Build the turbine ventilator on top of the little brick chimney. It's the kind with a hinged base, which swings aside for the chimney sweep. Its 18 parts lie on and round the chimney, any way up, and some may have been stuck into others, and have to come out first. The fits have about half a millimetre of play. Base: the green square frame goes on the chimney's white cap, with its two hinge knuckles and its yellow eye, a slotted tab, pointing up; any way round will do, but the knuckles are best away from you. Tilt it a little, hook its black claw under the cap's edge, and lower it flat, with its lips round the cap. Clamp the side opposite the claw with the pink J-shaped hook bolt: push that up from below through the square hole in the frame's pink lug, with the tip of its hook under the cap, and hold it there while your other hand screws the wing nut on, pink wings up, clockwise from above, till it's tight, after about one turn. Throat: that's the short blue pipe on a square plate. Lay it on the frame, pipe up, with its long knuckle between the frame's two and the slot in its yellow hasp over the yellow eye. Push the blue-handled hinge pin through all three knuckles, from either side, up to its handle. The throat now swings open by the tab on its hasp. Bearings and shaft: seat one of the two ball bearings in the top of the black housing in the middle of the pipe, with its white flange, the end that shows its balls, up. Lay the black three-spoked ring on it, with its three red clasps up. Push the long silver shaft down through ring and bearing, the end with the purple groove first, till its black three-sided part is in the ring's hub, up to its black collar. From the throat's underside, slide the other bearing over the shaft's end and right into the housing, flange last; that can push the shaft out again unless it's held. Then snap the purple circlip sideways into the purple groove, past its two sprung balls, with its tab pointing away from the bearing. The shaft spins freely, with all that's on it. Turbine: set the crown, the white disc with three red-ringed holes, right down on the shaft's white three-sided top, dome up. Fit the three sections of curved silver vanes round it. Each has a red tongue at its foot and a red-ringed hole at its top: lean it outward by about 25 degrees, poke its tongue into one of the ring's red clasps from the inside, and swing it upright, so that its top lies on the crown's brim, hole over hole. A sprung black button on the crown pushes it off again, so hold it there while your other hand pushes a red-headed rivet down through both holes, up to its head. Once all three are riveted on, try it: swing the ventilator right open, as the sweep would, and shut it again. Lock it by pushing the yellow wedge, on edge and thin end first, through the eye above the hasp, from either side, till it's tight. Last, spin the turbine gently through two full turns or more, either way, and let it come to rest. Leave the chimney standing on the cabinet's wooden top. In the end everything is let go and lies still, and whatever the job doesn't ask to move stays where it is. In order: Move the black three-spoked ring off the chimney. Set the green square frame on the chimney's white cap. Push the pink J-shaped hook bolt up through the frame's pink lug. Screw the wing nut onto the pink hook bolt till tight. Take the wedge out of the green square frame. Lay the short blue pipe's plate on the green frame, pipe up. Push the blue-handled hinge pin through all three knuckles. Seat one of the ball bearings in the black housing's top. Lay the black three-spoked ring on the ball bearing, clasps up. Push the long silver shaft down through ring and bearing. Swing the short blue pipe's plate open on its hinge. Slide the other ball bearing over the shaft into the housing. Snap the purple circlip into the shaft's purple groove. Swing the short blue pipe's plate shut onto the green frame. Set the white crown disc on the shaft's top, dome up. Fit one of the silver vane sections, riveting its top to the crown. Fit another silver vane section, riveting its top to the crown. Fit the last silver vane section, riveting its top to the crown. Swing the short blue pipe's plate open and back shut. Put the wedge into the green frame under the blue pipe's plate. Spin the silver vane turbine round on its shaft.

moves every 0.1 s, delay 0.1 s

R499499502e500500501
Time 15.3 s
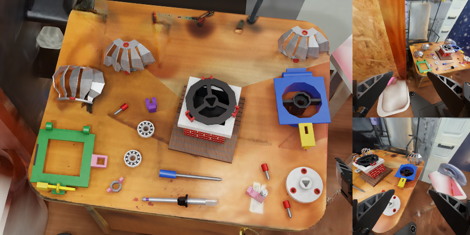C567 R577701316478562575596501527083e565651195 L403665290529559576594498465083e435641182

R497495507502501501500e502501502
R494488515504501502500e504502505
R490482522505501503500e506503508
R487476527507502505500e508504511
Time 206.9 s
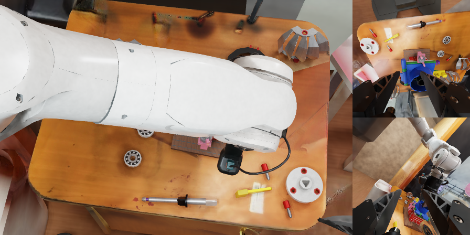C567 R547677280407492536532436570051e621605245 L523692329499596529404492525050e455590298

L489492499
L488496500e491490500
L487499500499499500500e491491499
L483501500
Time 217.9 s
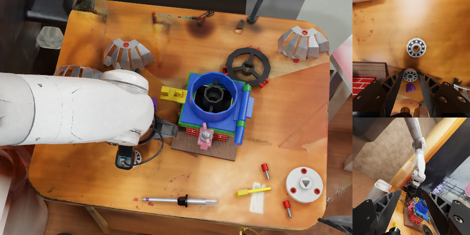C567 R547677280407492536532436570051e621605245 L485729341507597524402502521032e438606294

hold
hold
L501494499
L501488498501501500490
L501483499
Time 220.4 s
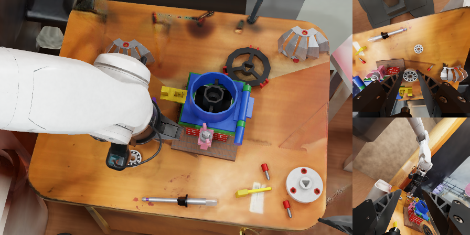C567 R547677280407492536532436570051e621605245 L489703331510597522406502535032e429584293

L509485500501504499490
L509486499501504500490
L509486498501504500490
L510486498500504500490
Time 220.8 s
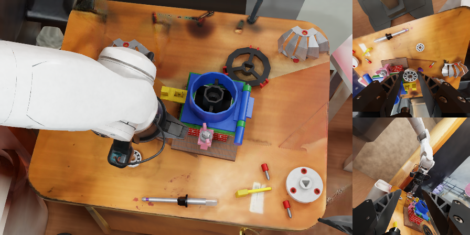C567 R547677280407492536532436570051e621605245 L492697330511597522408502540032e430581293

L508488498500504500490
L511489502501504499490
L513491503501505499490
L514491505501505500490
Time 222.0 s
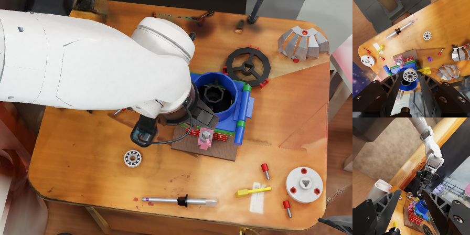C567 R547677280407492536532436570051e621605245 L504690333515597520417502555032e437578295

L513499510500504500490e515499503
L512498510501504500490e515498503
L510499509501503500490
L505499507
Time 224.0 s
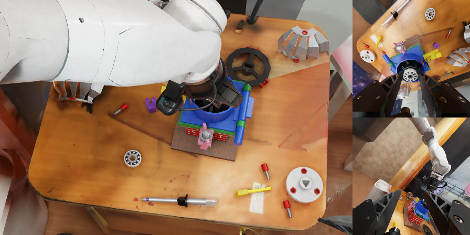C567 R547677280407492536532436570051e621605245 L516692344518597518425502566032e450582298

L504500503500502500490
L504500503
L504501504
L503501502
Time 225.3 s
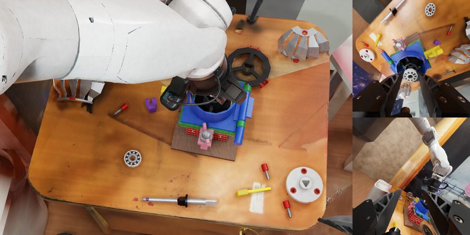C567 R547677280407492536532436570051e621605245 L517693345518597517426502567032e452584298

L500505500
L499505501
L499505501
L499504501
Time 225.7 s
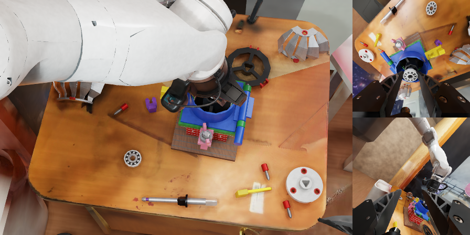C567 R547677280407492536532436570051e621605245 L518694345519597517426502567032e452585298

L499502501
hold
L499502500
L499504500
L500504500
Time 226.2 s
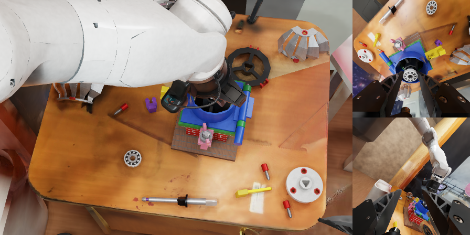C567 R547677280407492536532436570051e621605245 L517696345519597517426502567032e453586298

L500504500
L499504500
L499504500
L500503500
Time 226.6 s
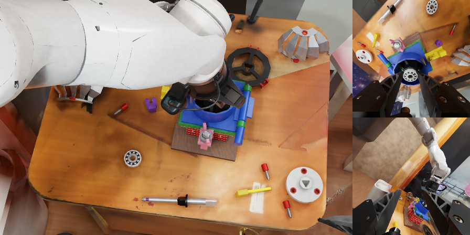C567 R547677280407492536532436570051e621605245 L517697345518597517426502567032e453587298

L500504500
L500504500
L500502500
hold
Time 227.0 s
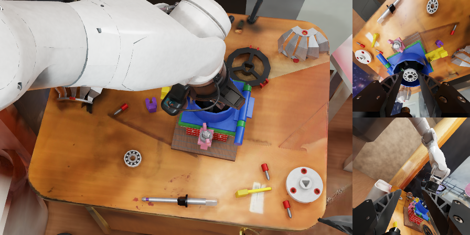C567 R547677280407492536532436570051e621605245 L517698346518597517426502567032e453587298

hold
hold
R500499506497504500480 L500501500500501500519
R500497512493507499480 L500501500500501500519
R499495513492507499489 L500502500500500500515
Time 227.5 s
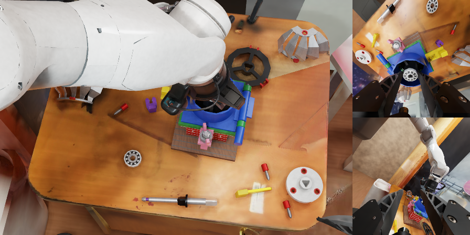C567 R548678282409495541535439571032e622604244 L518698345519597517427502568048e453587298

R499495511494505500500
R499496511495504500500 L499498499
R499497514494506499500 L498494499
R499496515493506499500 L497492500
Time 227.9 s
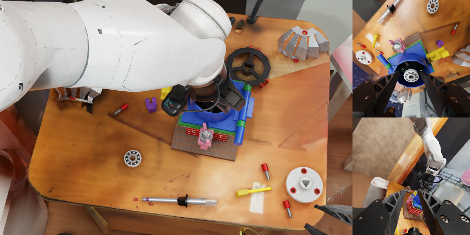C567 R548677288413501549541446574031e623601242 L517698345519597517427502568050e453587298

R499496514494506500500 L498491500
R499496514494506500500 L498490498
R499498513494505499500 L498488498
R499498515495505499500 L497487499
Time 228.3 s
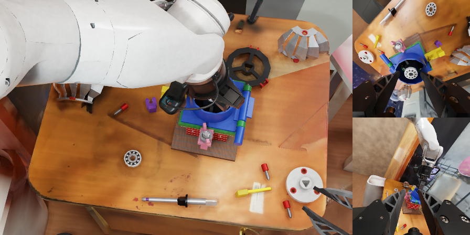C567 R548676294417507556546453575031e624598239 L517694344519597517427502568050e451584298

R499498515495505500500 L497487499
R499498512496504500500 L498489499
R499499512496504499500 L499494499
R499500513495505499500 L500497500
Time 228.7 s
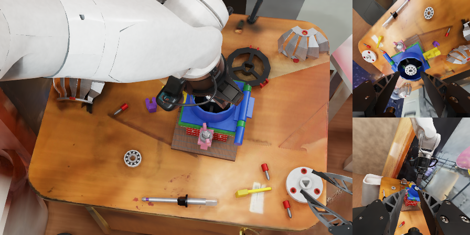C567 R548676299421512560551457575031e624597238 L516690344519597517427502568050e450581297

R499499514495505500500 L499499500
R499499515495505500500
R499499515495505499500
R499498509497502500500 L499498501
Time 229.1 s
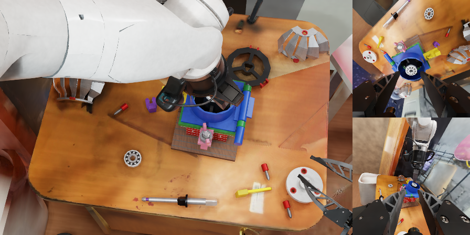C567 R548677304426518565556463574031e625596238 L516690343519597517427502568050e450581297

R499498509498502500500 L499498501
R500501513496504499500
R498500515495504500500
R498500515496504500500
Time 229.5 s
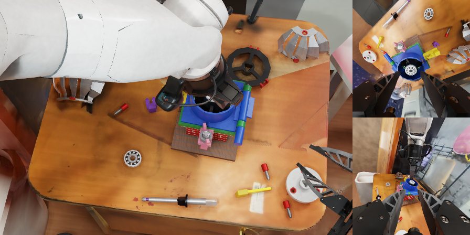C567 R548678310430523568560468573031e625595238 L516690344519597517427502568050e450581297

R498500515496504499500
R498500511497503500500
R498499512497503500500
R499502514496504499500
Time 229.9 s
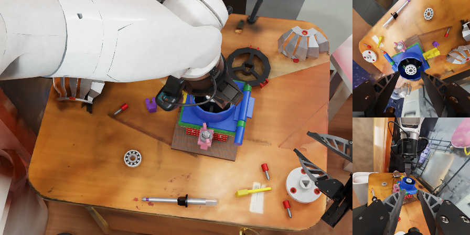C567 R548679315435528570564471571031e624596240 L516690344519597517427502568050e449581297

R498500515496504500500
R498502514495504500500
R498502514496504499500
R497500513497503500500
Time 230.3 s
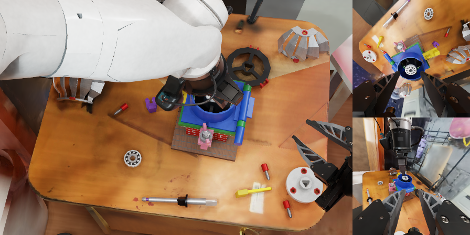C567 R548680320439533572568475569031e624596242 L516690344519597517426502568050e449581297

R498501513496503500500
R499503514496504499500
R499503515496504499500
R499503515496504500500
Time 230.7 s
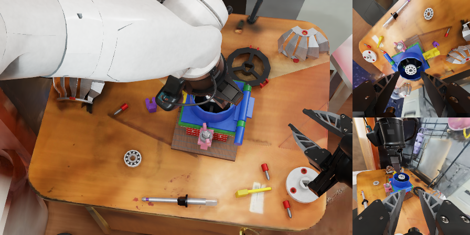C567 R548682326444539573572480566031e623596246 L516690344519597517426502568050e449581297

R500503515496504499500
R500504515496504499500
R500503515497504499500
R500504515496504499500
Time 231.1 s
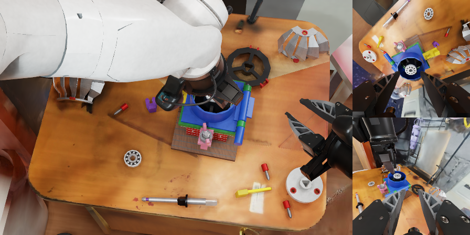C567 R548684331448544573575483563031e622596250 L516690344519597517426502568050e449581297

R500504515496504500500
R500504515496503499500
R500505514496504499500
R499504515497504499500
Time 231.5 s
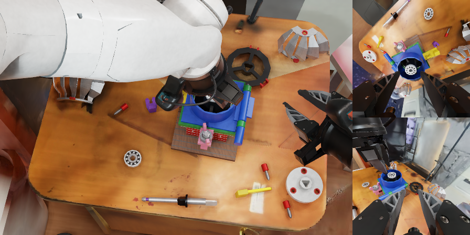C567 R548686337454550573579487559031e620597255 L516690344519597517426502568050e449581297

R500503510498502499500
R501504510497502500500
R501506512496504500500
R500505514496504499500
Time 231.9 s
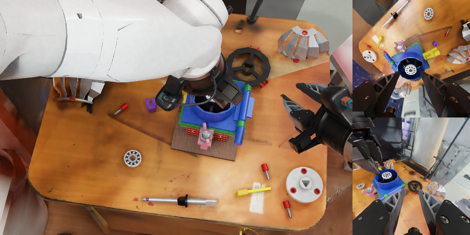C567 R548688341457554572582490556031e618598259 L516690344519597517426502568050e449581297

R500506514496504499500
R500506514497504499500
R500506514496504499500
R500505509497503499500
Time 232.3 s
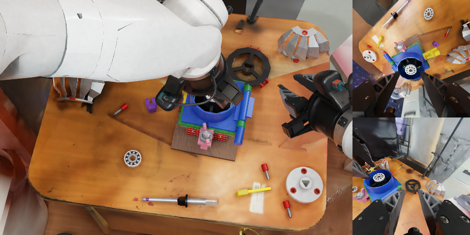C567 R548691346462558571585492552031e616598263 L516690344519597517426502568050e449581297

R500505509498502499500
R501508510496503499500
R501509512496504500500
R500508513496504500500
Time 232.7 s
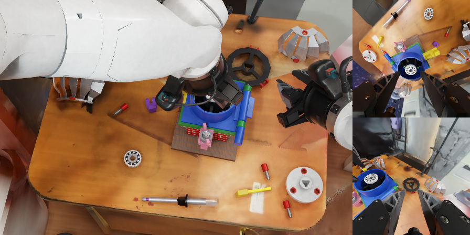C567 R548694351466563570587494548031e613599267 L516690344519597517426502568050e449581297

R500510512495504499500
R500508512496504499500
R500506508497503499500e495507504
R501507508497503499500
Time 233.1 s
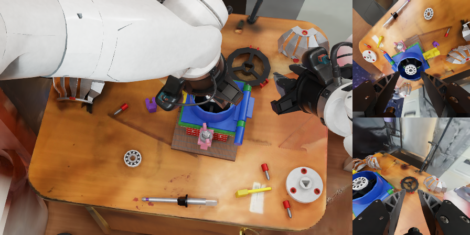C567 R548697354470567568589496544031e610601271 L516690344519597517426502568050e449581297

R500509510496504500500
R500510511496504499500
R501510511496504499500
R501511511496504499500
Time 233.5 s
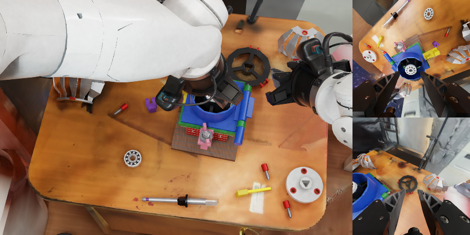C567 R548701358474572565592497539031e606603275 L516690344519597517426502568050e449581297

R501510511496504499500
R500508508497503500500
R501508508497503500500
R501511508496504499500
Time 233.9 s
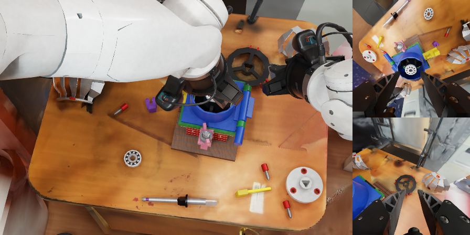C567 R548705362478575562594499535031e602606278 L516690344519597517426502568050e449581297

R500511509496504499500
R500512509496504499500
R501512509496504499500
R500511508496503500500
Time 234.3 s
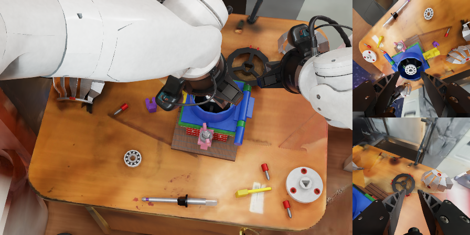C567 R548710366483579558596499529031e597608281 L516690344519597517426502568050e449581297

R501509507497503500500
R501509506497503499500
R500509505497503499500
R501507505498503500500
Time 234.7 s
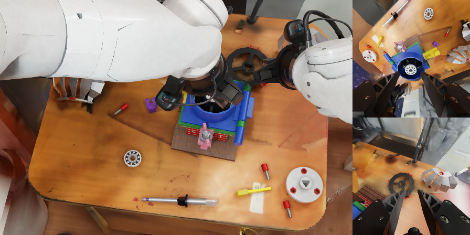C567 R548713368485582556597500526031e593610284 L516690344519597517426502568050e449581297

R501507504498502500500
R501507503498502500500
R500506503498502500500
R500505502
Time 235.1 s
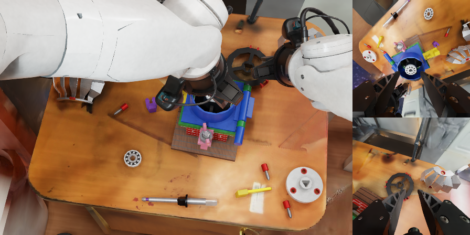C567 R548716370487583553597501523031e590612285 L516690344519597517426502568050e449581297

R500505503498501500500
R500505502
R500503502499501500500
R500504501499502500500
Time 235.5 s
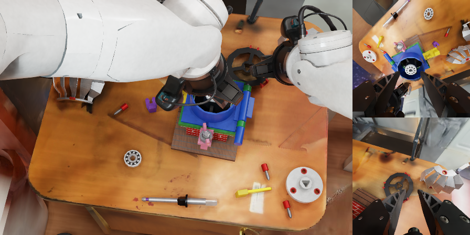C567 R548717371488585552598501522031e588613286 L516690344519597517426502568050e449581297

R500504502
R500504502498501499500
R500504502
R499503502499501500500
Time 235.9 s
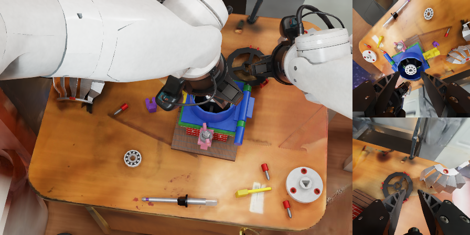C567 R548719372489586551598501520031e586614287 L516690344519597517426502568050e449581297

R501504501
R500504502499501500500
R500504502499502500500
R499504501
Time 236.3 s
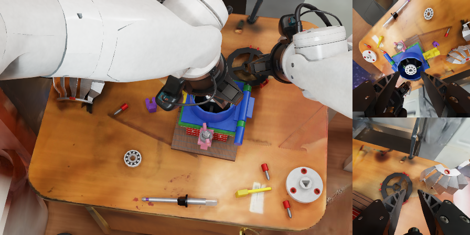C567 R548720372490586550598501519031e584615287 L516690344519597517426502568050e449581297

R500503500
hold
hold
hold
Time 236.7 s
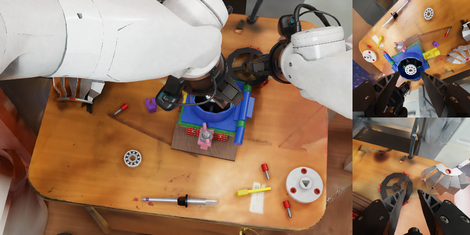C567 R548721372490586550598501518031e583616287 L516690344519597517426502568050e449581297

R499507504
R498513507
R500514506
R502512505
R502510504
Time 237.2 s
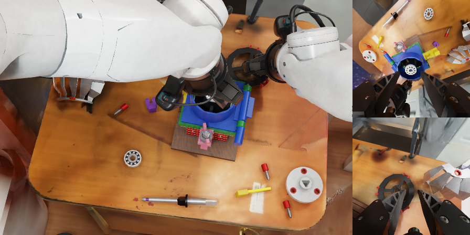C567 R547725375490586550598501518031e577619288 L516690344519597517426502568050e449581297

R501507503
R501505502
R501505502
R501506502
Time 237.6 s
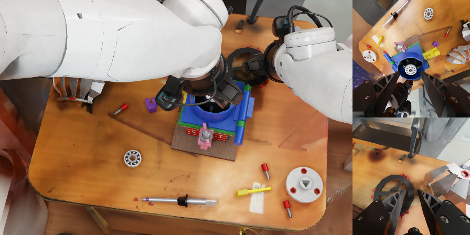C567 R547728376490586550598501517031e573621288 L516690344519597517426502568050e449581297

R501506502
R501504501
R501503501
R501503501
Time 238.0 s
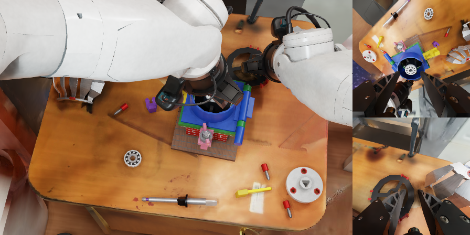C567 R547729377490586550598501517031e571623288 L516690344519597517426502568050e449581297

R501502500
hold
R501501499499500500469
R501501499499500500469
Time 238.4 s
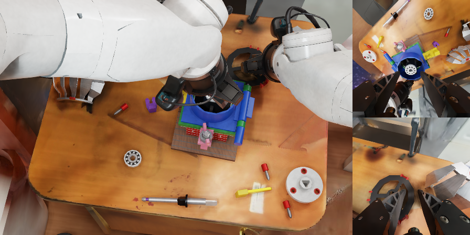C567 R547730377490586549598501517016e570623288 L516690344519597517426502568050e449581297

R501500500500500500484
R500500500500499500488
R500500500500499500488
R501500500500500499488
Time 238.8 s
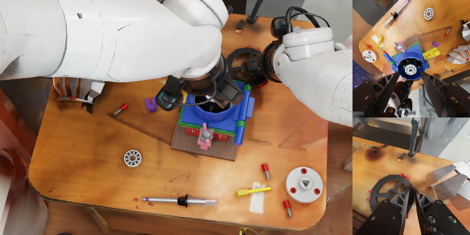C567 R547730377489586549598502518013e570623288 L516690344519597517426502568050e449581297

hold
hold
hold
hold
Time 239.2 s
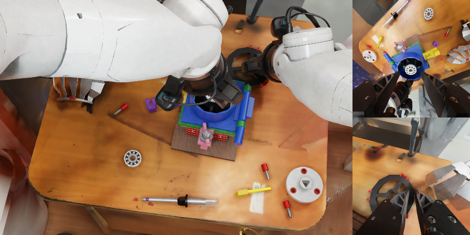C567 R547730377490586549598501518013e570623288 L516690344519597517426502568050e449580297

R500496500 L500494500501500499495
R500491499499500501490 L500488499502500497495
R500488500 L500485499502501496500
R499487502500500502490 L499486498501501497500
R498488501 L500485498502501497500
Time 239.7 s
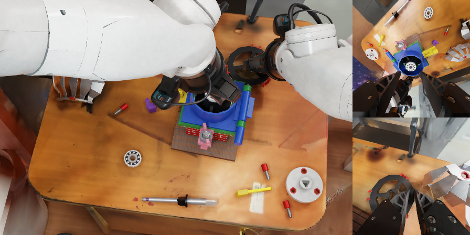C567 R547726376489587548598503518013e574620289 L515685344523596519427504568045e445577296

R499487501500500502490 L501485498502501496500
R499487501499500503490 L500486497502501496500
R499488501 L500487498502501496500
R498487501500500503490 L500487497502501496500
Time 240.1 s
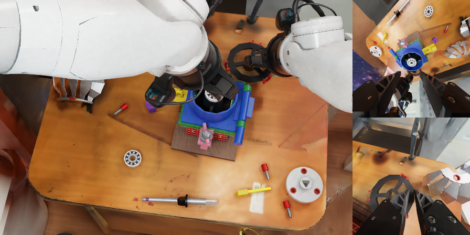C567 R547722376487587547598505518013e578617289 L515679343528593522428506569045e440574295

R497487499499500504490 L499486497502501496500
R498486499499500504490 L499485496502501496500
R497485500499500505490 L499485496502501496500
R497485499499500505490 L499486496502501496500
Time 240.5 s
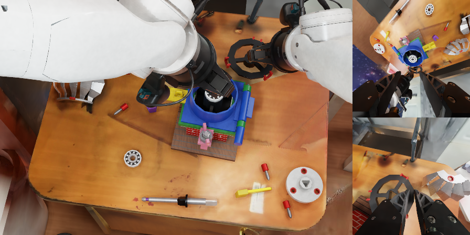C567 R546717375482587545598511518013e582614288 L514673342534591524429508570045e434571293

R498485500499500504490 L499486496502501496500
R497485499498500504490 L500485496502501495500
R498488500499500504490 L500488497502501496500
R498488499499500505490 L499489496502501496500e492491494
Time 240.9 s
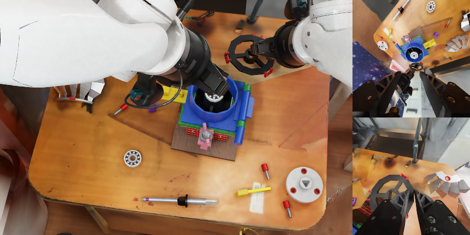C567 R546713374478588543597516517013e585612288 L513668341539588526429510570045e429569290

R497487497498501506490 L498488494502501495500e490491492
R496484497498501506490 L495488494503501496500
R495484496498500506490 L496489493503501496500
R496485497499500506490 L497488493502501495500
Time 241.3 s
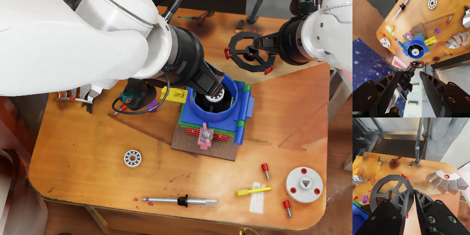C567 R545707372471587540596525516013e589609286 L512662339546584530431512572045e424566287

R496485497499500506490 L496488493502501495500
R497488497499500505490 L496491495502501496500
R496488497498500505490 L496493493502501496500
R495487494498500506490 L495492492503501495500
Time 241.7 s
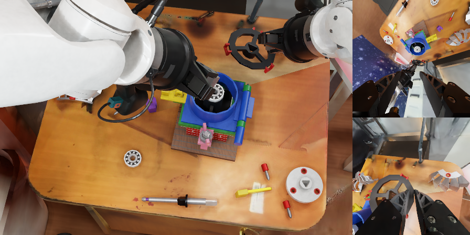C567 R543703370465586537594532515013e593607285 L511658337552579532433514573045e418565283

R495486494498500507490 L495491491503501494500
R495487493498500507490 L495492491502501494500
R495486494498500506490 L495492491502502494500
R495487494498500506490 L496492492503501495500
